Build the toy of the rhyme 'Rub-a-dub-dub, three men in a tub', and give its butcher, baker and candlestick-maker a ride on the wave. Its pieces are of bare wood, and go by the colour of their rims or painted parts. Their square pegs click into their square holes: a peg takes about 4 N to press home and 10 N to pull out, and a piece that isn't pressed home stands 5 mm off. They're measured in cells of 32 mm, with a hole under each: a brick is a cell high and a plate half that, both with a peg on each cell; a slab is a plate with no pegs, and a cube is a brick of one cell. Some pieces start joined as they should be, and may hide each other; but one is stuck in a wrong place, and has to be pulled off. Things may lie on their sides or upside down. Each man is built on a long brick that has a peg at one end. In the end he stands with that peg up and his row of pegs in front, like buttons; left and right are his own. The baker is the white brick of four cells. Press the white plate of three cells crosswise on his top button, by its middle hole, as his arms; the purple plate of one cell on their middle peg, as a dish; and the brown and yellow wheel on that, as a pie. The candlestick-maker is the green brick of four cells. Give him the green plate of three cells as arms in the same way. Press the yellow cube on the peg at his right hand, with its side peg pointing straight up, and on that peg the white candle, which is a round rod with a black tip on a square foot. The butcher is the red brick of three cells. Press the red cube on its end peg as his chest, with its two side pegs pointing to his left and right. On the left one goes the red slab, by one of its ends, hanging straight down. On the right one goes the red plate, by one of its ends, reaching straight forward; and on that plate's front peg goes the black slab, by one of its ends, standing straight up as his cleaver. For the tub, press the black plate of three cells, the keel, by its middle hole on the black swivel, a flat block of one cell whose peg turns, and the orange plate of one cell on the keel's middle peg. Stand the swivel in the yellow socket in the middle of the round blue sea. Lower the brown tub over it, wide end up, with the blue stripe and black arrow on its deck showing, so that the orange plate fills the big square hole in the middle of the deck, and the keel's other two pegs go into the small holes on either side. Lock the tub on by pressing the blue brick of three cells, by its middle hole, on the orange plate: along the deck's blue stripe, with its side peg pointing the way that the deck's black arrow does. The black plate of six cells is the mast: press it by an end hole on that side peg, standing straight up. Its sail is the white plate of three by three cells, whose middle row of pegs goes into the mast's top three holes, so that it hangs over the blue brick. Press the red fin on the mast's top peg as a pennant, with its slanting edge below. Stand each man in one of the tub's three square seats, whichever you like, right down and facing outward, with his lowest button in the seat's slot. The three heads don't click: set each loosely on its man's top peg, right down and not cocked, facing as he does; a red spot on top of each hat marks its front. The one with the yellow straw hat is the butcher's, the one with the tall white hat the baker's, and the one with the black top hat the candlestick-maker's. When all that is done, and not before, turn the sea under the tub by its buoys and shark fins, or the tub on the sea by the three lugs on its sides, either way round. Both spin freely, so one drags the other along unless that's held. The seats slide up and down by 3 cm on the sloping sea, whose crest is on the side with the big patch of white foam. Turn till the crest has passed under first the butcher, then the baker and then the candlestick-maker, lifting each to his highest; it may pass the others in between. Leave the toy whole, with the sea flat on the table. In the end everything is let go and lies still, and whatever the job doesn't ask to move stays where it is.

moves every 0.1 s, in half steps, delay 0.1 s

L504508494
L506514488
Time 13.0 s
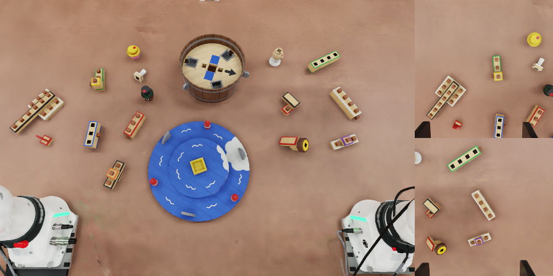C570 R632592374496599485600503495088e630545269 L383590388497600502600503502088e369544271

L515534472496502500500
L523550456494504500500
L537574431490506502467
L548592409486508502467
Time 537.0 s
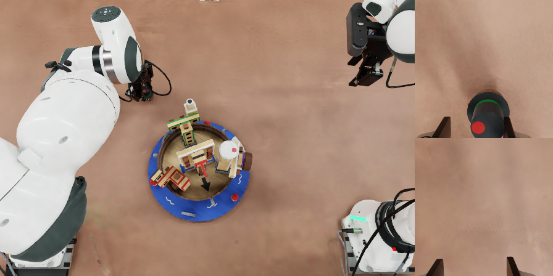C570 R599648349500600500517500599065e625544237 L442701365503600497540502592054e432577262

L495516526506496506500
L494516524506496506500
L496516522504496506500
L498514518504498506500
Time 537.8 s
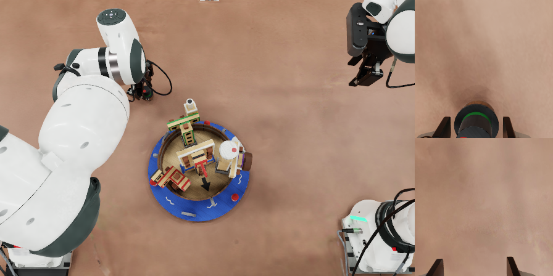C570 R599648349500600500517500599065e625544237 L441703369499600500539500592054e435582263

L502494494
L502494494
L502494494
L502494494
L502494494
L502494494
L502496494
L502496492
L502496492
L504496490
L504496488498502498500
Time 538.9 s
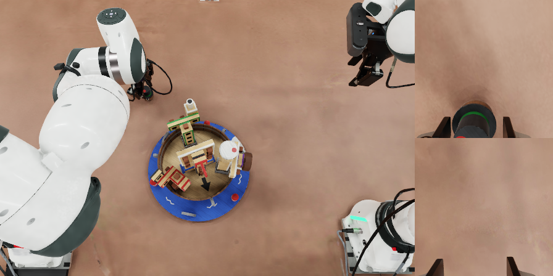C570 R599648349500600500517500599065e625544237 L441703369500600500538500592054e435582263

L500496488
L498498490
L494500492
L494500492
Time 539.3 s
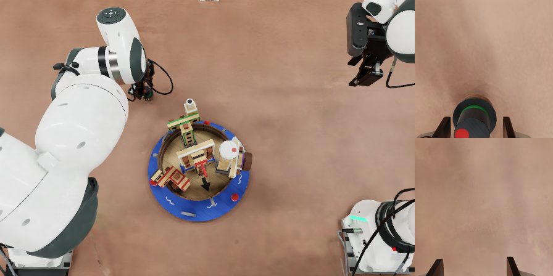C570 R599648349500600500517500599065e625544237 L443702369501600500539500592054e435581263

L492502492
L492502494
L494500494
L496500496
hold
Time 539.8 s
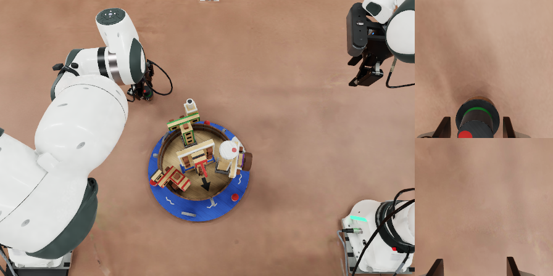C570 R599648349500600500517500599065e625544237 L442703368500600500538500592054e435581263

hold
hold
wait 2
L498500500500502500460
L498500500500502500460
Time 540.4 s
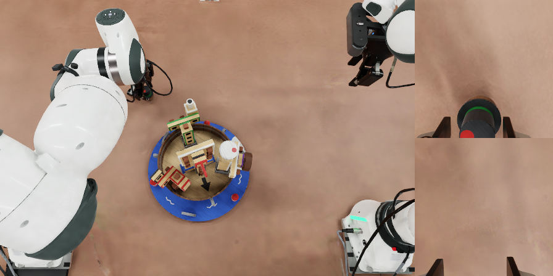C570 R599648349500600500517500599065e625544237 L442703368501600500539500592054e435581262

L498500500500502500460
L498500500500500500462
L500500500500500500468
L500500502500500500468
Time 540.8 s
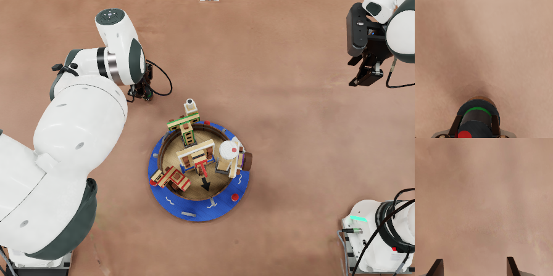C570 R599648349500600500517500599065e625544237 L442702367501600500539500592031e435580262

L500500502500500500468
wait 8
L500490502
L500480502
L500452502
L502430498
L508396492498514500490
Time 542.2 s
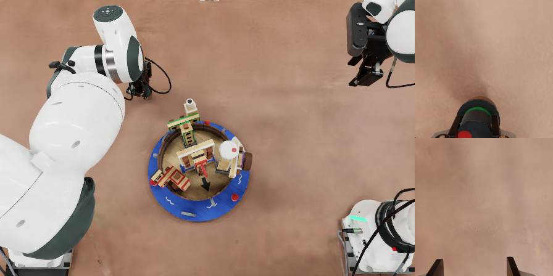C570 R599648349500600500517500599065e625544237 L441699369500600500540500592031e433579262

L512374486498528500490
L518356480500550498490
L522346478500566498490
L524350476498578496490
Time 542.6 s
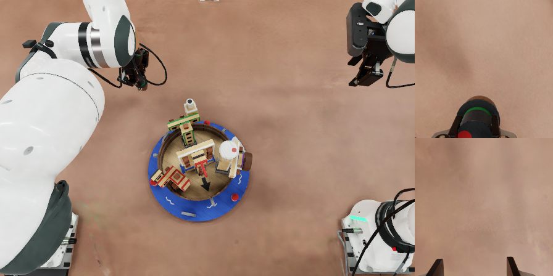C570 R599648349500600500517500599065e625544237 L441681368499600500554501584031e428571257

L525356475498584496490
L528364477498586496490
L532368477500588496490
L537374471500588498490
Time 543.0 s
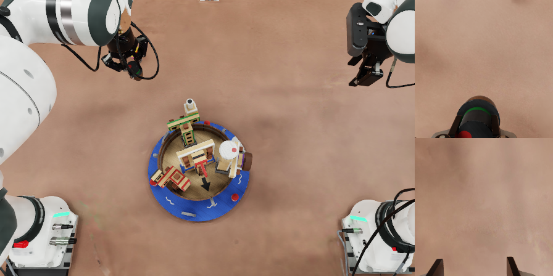C570 R599648349500600500517500599065e625544237 L442660365500600499584501554031e417561253

L543378467500588498490
L553386457500588498490
L561392449500588498490
L569406437502590498490
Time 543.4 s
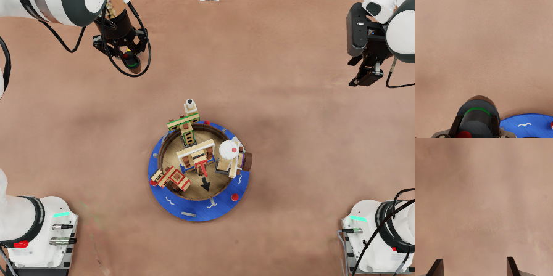C570 R599648349500600500517500599065e625544237 L445644360500600498599500512031e408555249

L576418426502590498490
L582436416502590498490
L586448410502590498490
L590462404504590498490
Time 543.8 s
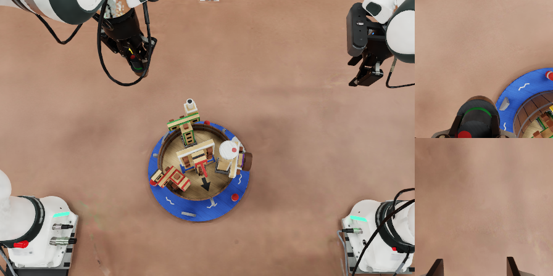C570 R599648349500600500517500599065e625544237 L455635349500600497594499467031e401552245

L592470402504588498490
L596476396504586498490e464490477
L596480392502584498490e464488483
L592482398502574498490
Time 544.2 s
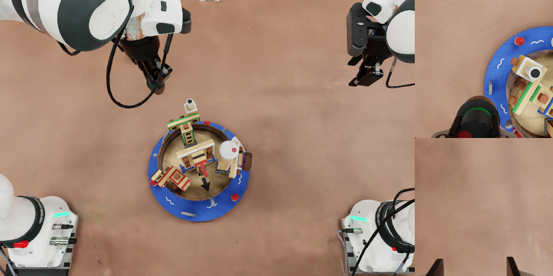C570 R599648349500600500517500599065e625544237 L467633334499600497570499429031e397551240

L588482408502566496490
L577484428504550496490
L569488443504540496490
L555504463504528496490
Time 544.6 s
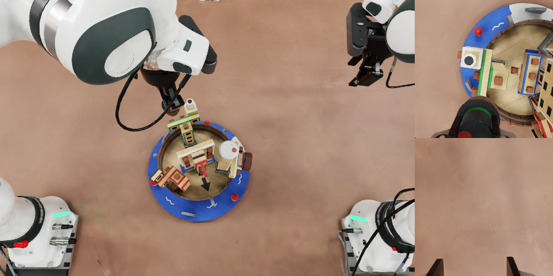C570 R599648349500600500517500599065e625544237 L476633320498600496545498411031e394550238

L547518475504520494490
L538526487504512494490
L528532495504508494490
L522534500504504496490
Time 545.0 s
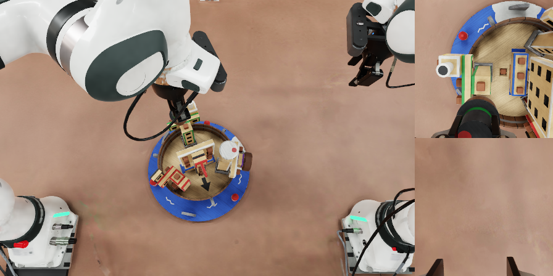C570 R599648349500600500517500599065e625544237 L480637316498600496537497407031e394550238

L522532502506504496490
L522526502506502496490
L522522504506502496490e500498510
L522510504506502496490e500498508
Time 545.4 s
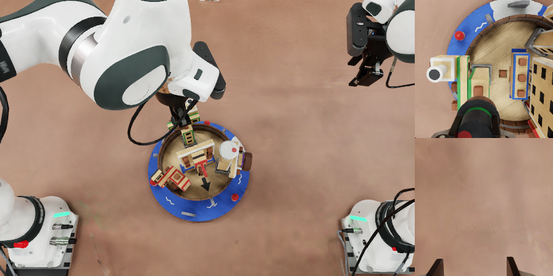C570 R599648349500600500517500599065e625544237 L480643315498600496536496407031e394550239

L522502504506502496490
L524494504506502496490
L524490506506500496490
L524490504506500496490
